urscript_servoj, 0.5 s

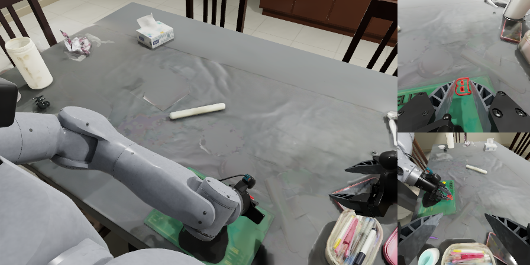R joints 143 14 -148 -70 39 -1 81, 417 -359 229, 17 68 -71, 97 -25 0, 82. L joints 41 -92 5 -85 -98 7 77, 372 -183 61, 63 -16 -76, -25 -97 0, 29. Camera 26 -221 714, 58 31 -76, 48 -88 0
servoj([2.4987, 0.2459, -2.5874, -1.2158, 0.6782, -0.0093, 1.4207]) # right
rq_move(2) # right
servoj([0.7191, -1.6144, 0.0858, -1.4882, -1.7023, 0.1222, 1.3508]) # left
rq_move(166) # left

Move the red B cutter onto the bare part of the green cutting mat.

rq_move(0) # right
servoj([0.7804, -1.6182, 0.1584, -1.4217, -1.6459, 0.0785, 1.2643]) # left
rq_move(255) # left
